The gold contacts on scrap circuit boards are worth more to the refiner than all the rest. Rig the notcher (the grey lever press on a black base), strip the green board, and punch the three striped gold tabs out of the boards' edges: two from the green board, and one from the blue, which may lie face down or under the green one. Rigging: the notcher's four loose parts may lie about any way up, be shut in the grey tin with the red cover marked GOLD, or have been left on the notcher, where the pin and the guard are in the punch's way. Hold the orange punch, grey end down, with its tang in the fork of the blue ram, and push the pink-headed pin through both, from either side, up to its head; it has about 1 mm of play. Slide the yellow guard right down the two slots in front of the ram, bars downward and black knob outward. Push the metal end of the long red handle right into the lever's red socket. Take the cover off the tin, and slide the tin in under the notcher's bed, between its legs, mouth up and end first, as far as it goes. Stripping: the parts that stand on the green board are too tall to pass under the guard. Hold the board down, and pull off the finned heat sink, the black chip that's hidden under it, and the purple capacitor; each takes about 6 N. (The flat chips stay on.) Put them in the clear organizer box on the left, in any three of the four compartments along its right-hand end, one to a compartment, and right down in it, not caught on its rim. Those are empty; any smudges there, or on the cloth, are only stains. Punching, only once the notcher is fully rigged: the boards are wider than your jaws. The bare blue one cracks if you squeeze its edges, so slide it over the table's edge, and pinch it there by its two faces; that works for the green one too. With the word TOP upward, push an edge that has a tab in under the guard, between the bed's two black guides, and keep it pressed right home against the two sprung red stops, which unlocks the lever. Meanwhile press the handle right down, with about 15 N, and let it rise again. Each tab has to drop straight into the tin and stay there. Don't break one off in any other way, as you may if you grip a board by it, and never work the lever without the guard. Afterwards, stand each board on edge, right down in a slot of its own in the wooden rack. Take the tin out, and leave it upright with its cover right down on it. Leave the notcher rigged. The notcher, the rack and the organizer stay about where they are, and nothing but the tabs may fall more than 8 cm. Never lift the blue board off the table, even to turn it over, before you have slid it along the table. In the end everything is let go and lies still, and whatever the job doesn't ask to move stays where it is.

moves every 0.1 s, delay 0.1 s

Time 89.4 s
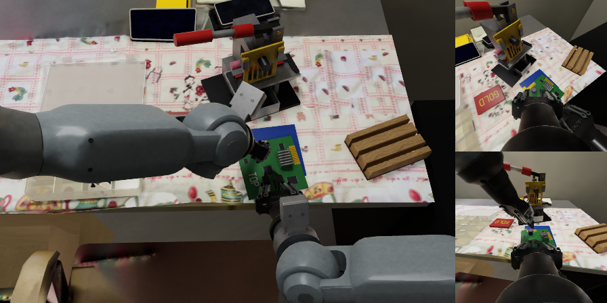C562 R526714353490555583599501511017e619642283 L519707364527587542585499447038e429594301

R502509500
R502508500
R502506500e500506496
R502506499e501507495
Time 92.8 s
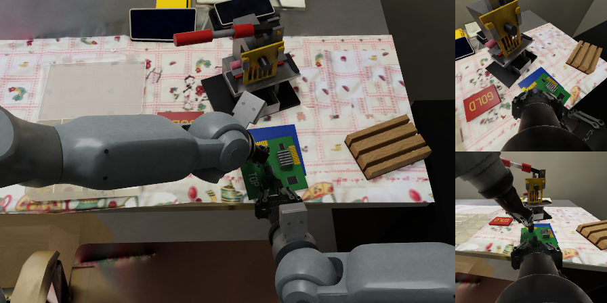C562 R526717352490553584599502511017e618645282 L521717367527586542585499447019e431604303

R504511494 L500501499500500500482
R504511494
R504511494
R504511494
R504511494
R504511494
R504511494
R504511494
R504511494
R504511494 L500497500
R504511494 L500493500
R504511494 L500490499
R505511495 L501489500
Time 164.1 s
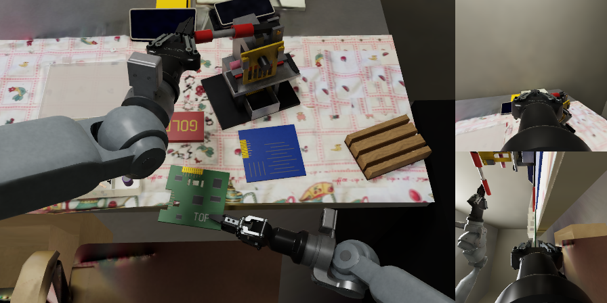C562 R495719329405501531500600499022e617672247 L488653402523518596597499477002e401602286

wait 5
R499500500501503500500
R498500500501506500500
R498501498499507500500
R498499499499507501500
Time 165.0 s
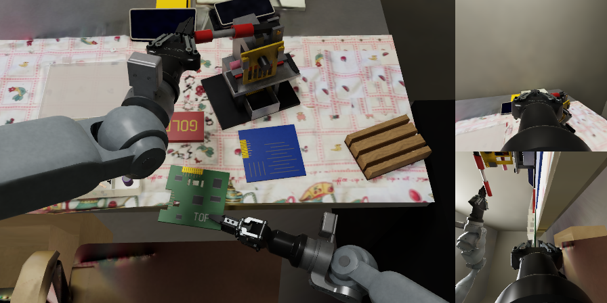C562 R495720330406501535501600499022e617673246 L488653402523518596597499477002e401602286

R498499499500507501500
R497500499500507500500
R496499499500506501500
R496498500500507501500
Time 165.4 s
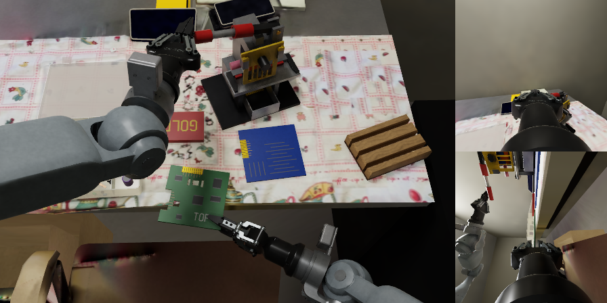C562 R494720329411501545501600499022e617674241 L488653402523518596597499477002e401602286

R497499500500507500500
R496499498500507501500
R497499500500507501500
R497500499499507501500
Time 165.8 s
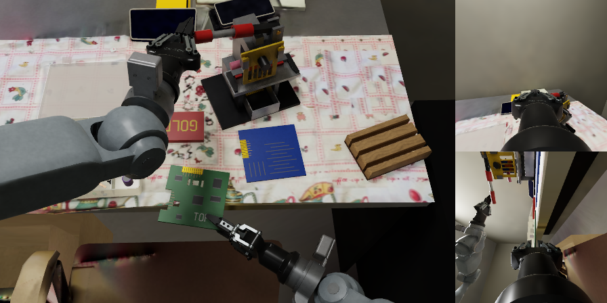C562 R494720330416500554500600499022e616676237 L488653402523518596597499477002e401602286

R498499500500507501500
R497499499500507500500
R497500499500507500500
R497498499500507501500
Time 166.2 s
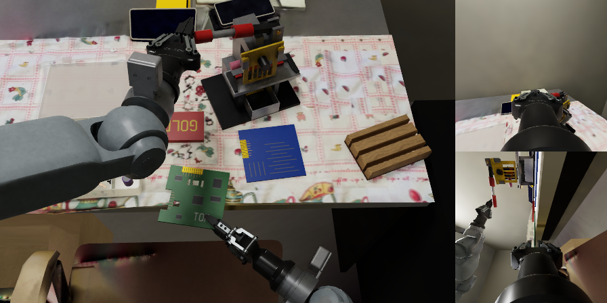C562 R493720330422501562500600499022e614678233 L488653402523518596597499477002e401602286

R497500499500507501500
R497500500500507501500
R497500500500507500500
R498499500500507500500
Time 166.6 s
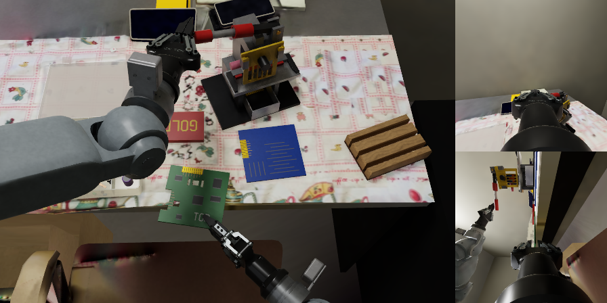C562 R492720330427500569499600499022e611680230 L488653402523518596597499477002e401602286

R497499499500507501500
R497500499499507501500
R497500499499507500500
R498499500500507500500
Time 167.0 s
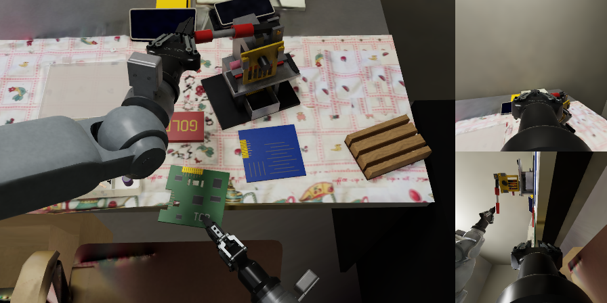C562 R492720330435500576499600499022e607683226 L488653402523518596597499477002e401602286

R498499500500507501500
R498500500500507500500
R498501500500507500500
R498501499500507501500
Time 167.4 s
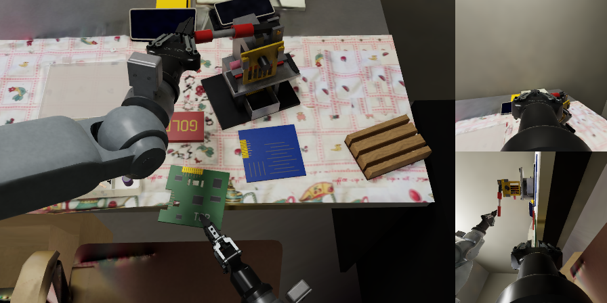C562 R491719330444500583499600500022e603685223 L488653402523518596597499477002e401602286

R499502499500505500478
R500503499499502500478
R501502500499500500488
hold
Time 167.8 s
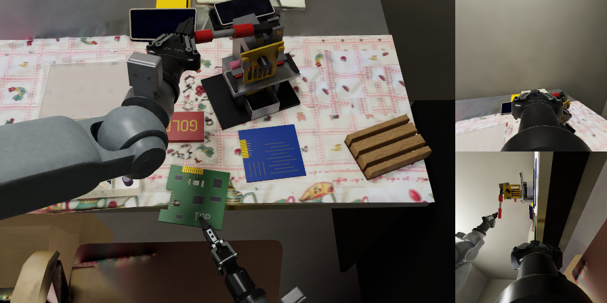C562 R490719330448500585498600499004e600687221 L488653402523518596597499477002e401602286

hold
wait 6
R500488500
R501477500
R511474509501497500497
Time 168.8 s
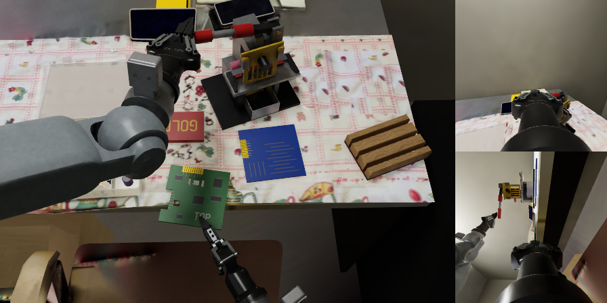C562 R491719330448501585499600498004e600686221 L488653402523518596597499477002e401602286

R522480516501494500497
R522487517502495500497
R520490516501495500497
R524492518500493500497
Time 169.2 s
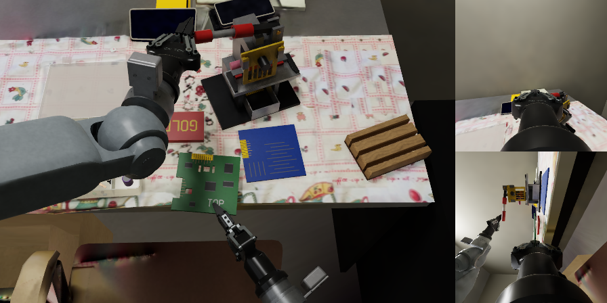C562 R497711334443500582499600499004e609681224 L488653402523518596597499477002e401602286

R530490523502493499497
R529490523502493500497
R530494522501493500497
R530494523501494499497
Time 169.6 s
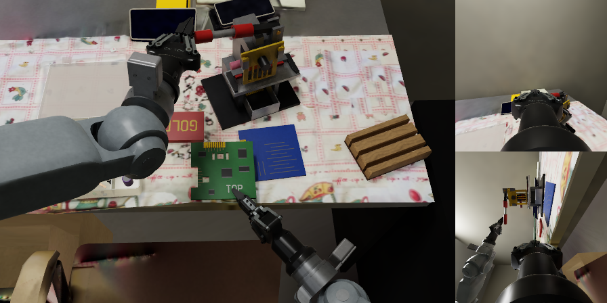C562 R507708340433500575498600498004e619674229 L488653402523518596597499477002e401602286

R530494523501494499497
R530493523501493499497
R531494523500494499497
R531493524501494499497
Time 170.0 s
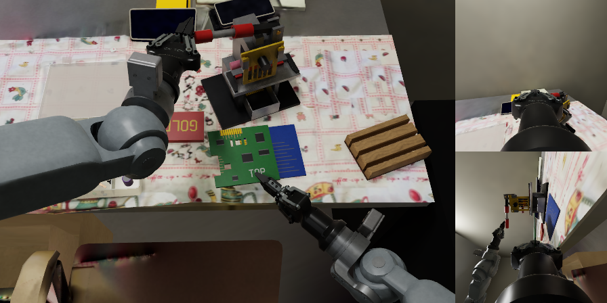C562 R520705349425500566498600498004e626666236 L488653402523518596597499477002e401602286

R531494523501493499497
R532495525501494499497
R533494525501494499497
R532494524500494499497
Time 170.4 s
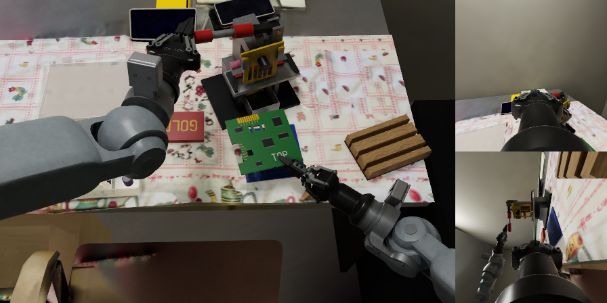C562 R531702357418499557498600499004e629662242 L488653402523518596597499477002e401602286

R529495522500495499497
R523496521501496500497
R518498519500497500497e500488525
R514499517500498500497e501486525
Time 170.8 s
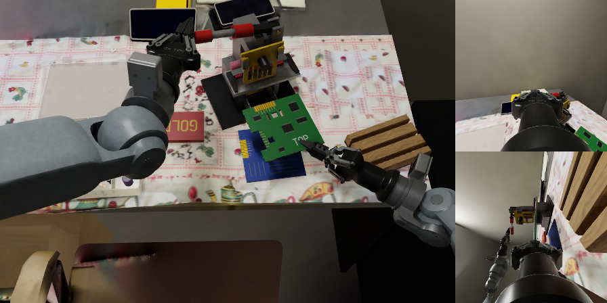C562 R541699364413499550498600499004e629659249 L488653402523518596597499477002e401602286

R510500511
R504501511500499499497
R498501510
R496499510e498493515
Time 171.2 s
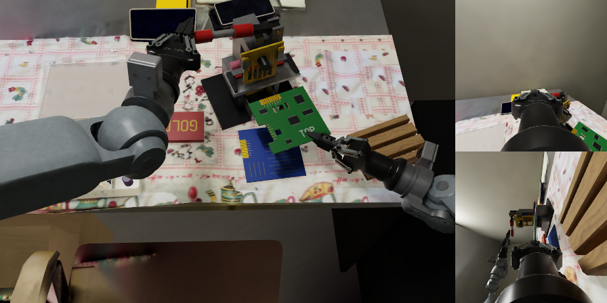C562 R544699368412500548499600499004e629656255 L488653402523518596597499477002e401602286

R497501508e500490515
R499501508
R500500509
R498500508
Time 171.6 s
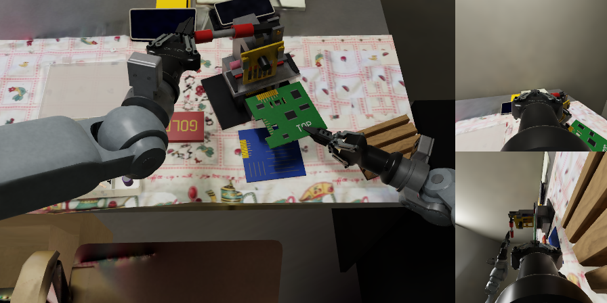C562 R543699372412500547499600499004e628654260 L488653402523518596597499477002e401602286

R498501506e499493511
R499501503e501491509
R501501502
R502499502
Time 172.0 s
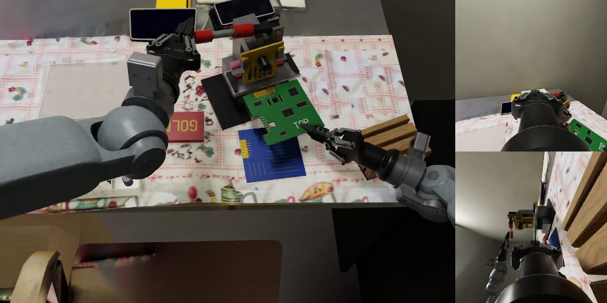C562 R542699373412500547499600498004e627653263 L488653402523518596597499477002e401602286

R501499502
R502500502
R501500502
hold
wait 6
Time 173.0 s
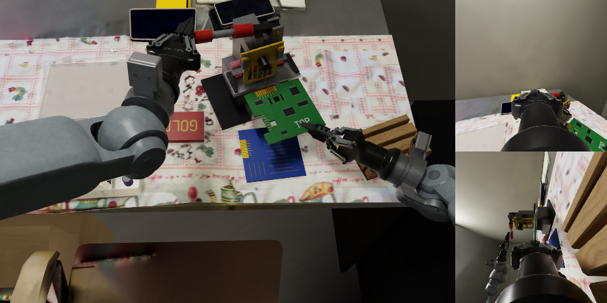C562 R542699374412500547499600499004e627652263 L488653402523518596597499477002e401602286

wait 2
R499500502
R497500504501500499497
R496501505
R496501505e499493510
R497502506e499491511
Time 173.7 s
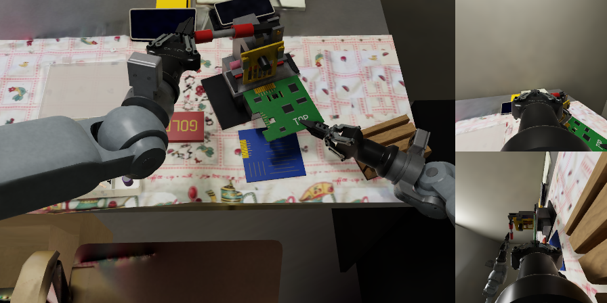C562 R541699375412500548499600500004e626652265 L488653402523518596597499477002e401602286

R498501505
R498501506
R496500505
R497500505e499494508
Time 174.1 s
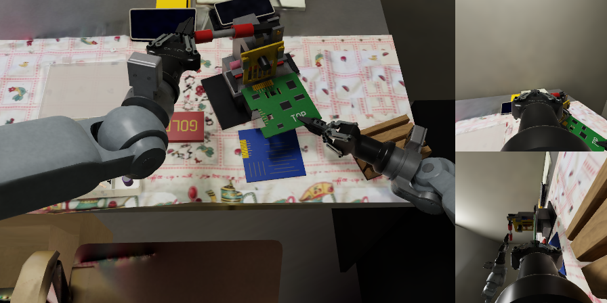C562 R540699378412500548500600500004e625651268 L488653402523518596597499477002e401602286

R498501506e499492510
R497501506
R497500505
R498501505
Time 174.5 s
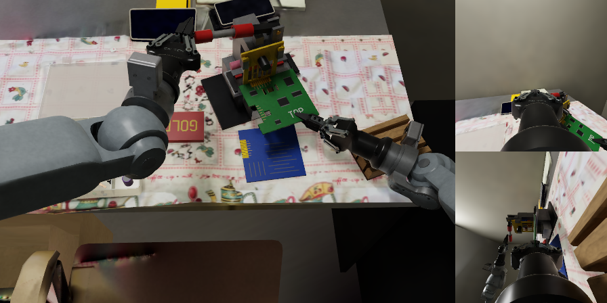C562 R539699380412500548500600500004e624649272 L488653402523518596597499477002e401602286

R498501506
R497501506e498493509
R497500505e498491510
R497501506
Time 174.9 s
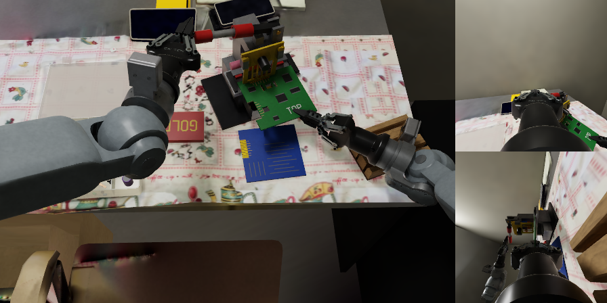C562 R538699382412500548500600500004e622649274 L488653402523518596597499477002e401602286

R498500506
R498501505
R498501505
R498500504e498493508
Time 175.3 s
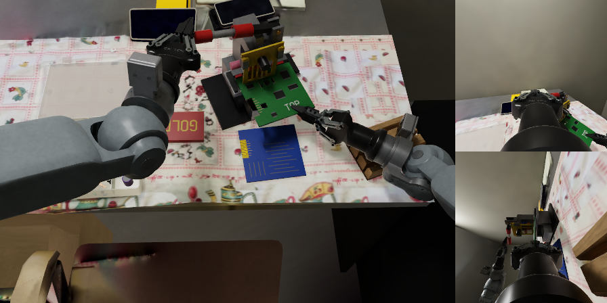C562 R538699385412500548500600500004e621648276 L488653402523518596597499477002e401602286

R498500503e499491508
R498501503
R498501503
R498500503
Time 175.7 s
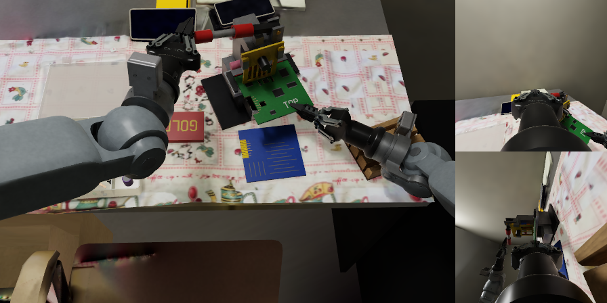C562 R537699386412500548500600500004e620646279 L488653402523518596597499477002e401602286

R498500504
R498500505e497493508
R500500500
R500500500500500500497
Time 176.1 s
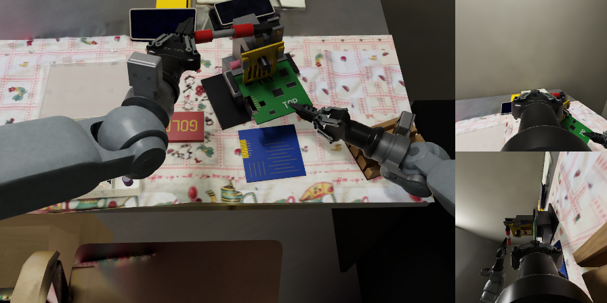C562 R537700386412500547499600499004e619646281 L488653402523518596597499477002e401602286

hold
hold
hold
hold
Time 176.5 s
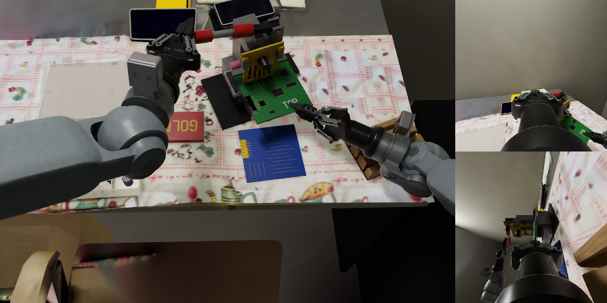C562 R537700386412500547499600499004e619645281 L488653402523518596597499477002e402602286

L500510500
R500500502 L500521500
L500530500
L500529500
L500525501
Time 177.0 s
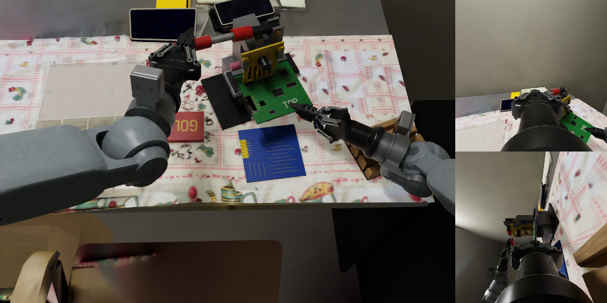C562 R537700386412499547499600499004e619645281 L488661402523517596597499477002e403605287

Re498493506 L501521501
Re498491507 L501519500
L501521499
L501523499
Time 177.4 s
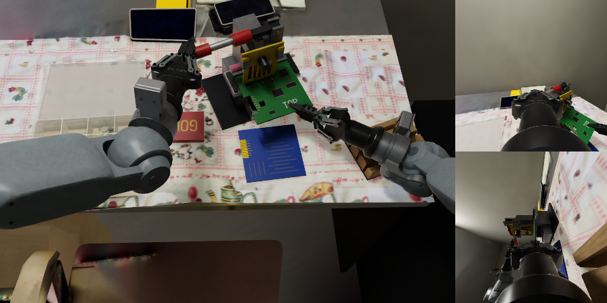C562 R537700386412500547499600499004e618643283 L488666402523516596597498477002e404609288

L501525497
L500526496498501501500
L500524495497501502500
L500511499
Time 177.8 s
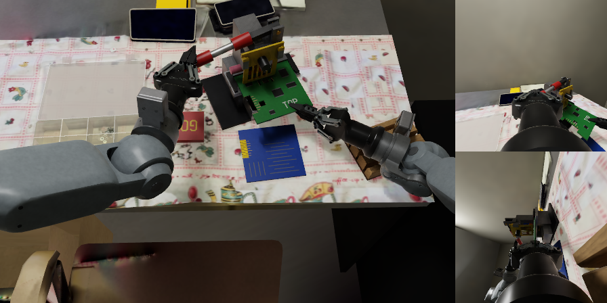C562 R537700386412500547499600499004e618643283 L488673402523517596597499477002e405612289

Re498495505 L501505501
Re498494505 L501507500
L501510499
L501511499
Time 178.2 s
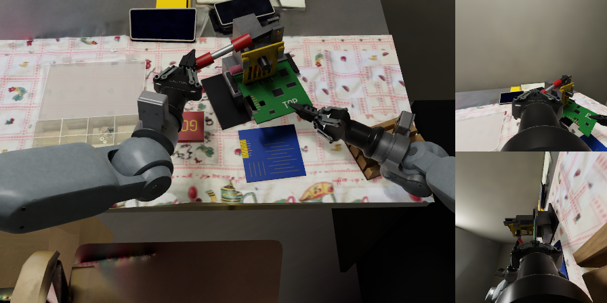C562 R537700386412499547499600499004e618642284 L487675402523517596597499477002e406613289

L502510499
L502510498
L502510497
L502510497
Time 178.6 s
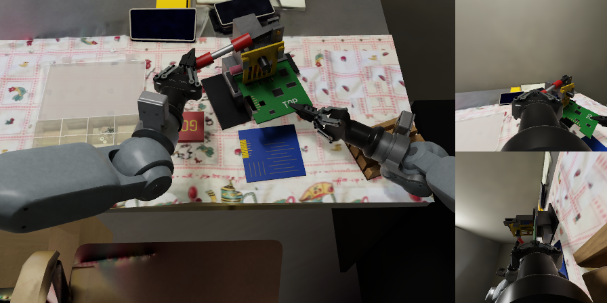C562 R537700386412500547499600499004e618642284 L487675403523516596597499477002e406613290

L502510497
L502510497
L502510497
L502510497
L502498497
L502485497
L502471498
L501463500
L502463499
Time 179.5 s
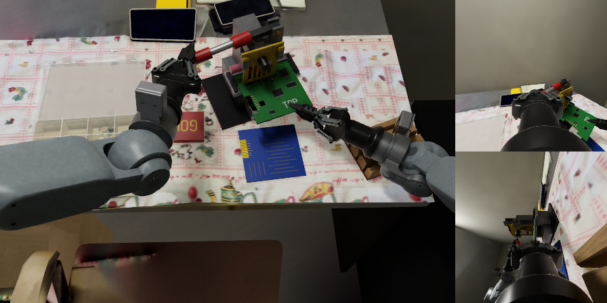C562 R537700386412500547499600499004e618642284 L487667402523518596597500477002e404609288

L501464498
L501464499
R503499493 L501479500
R507499484 L501494500
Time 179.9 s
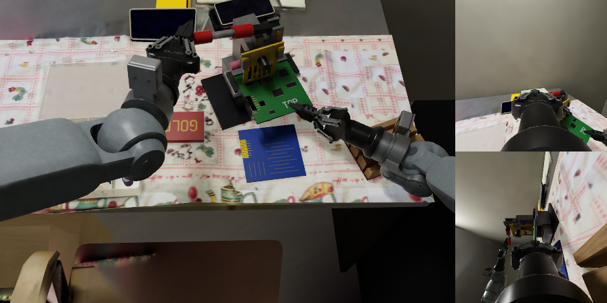C562 R537700386412500547499600499004e619641284 L488653402523518596597500476002e401602286

R512499473
R514500467
R514498469501496496497
R512494474502493493497
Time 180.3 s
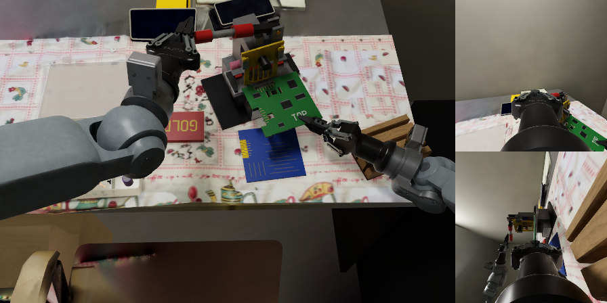C562 R541699378412500548499600500004e625638278 L488652402523517596597499476002e401602286

R511486485504490490497
R511485490505488488497e506471505
R511483495505488487497e503470508
R513486494505488486497
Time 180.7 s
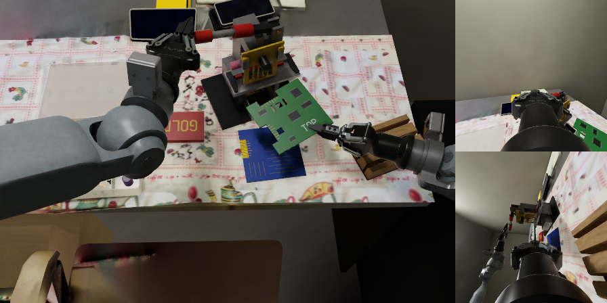C562 R545695369406513533516599506004e630628277 L488653402523517596597499476002e401602286

R515486496506488487497
R514486496505488487497
R513487497505488487497e496472510
R511486497506488487497e492466515
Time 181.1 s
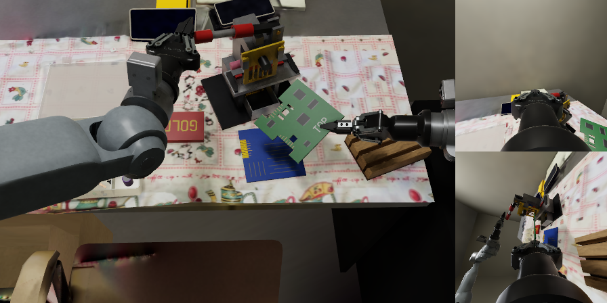C562 R550691367406528518531594516004e630620279 L488653402523517596597499476002e401602286

R511490498505488486497
R510489498505487487497
R510491499505487487497
R510492500506488486497
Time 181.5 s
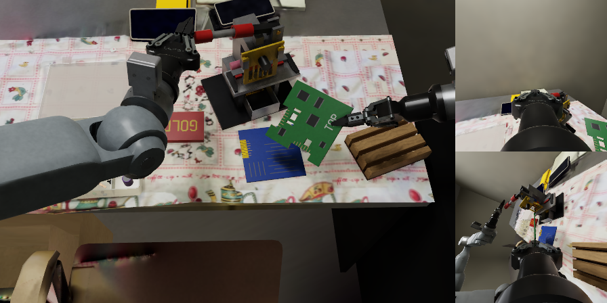C562 R555686365412547502545583532004e626606285 L488653402523518596597499476002e401602286

R510492500506488486497
R509492500505488487497e479471515
R508493501505488487497e475469516
R510494501505487486497
